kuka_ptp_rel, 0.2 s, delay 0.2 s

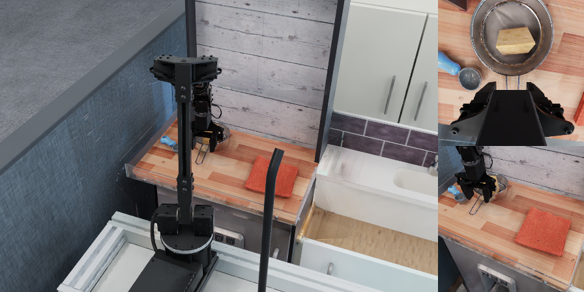R joints 20 18 21 1 46 9, 305 115 44, 2 1 -100, 18 -98 -1, 40. Camera -516 -294 767, 72 32 -62, 40 -92 -1

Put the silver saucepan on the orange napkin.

PTP_REL {A1 -0.01, A2 0.86, A3 0.40, A4 0.03, A5 -1.28, A6 -0.05}
GRIP(40.9)
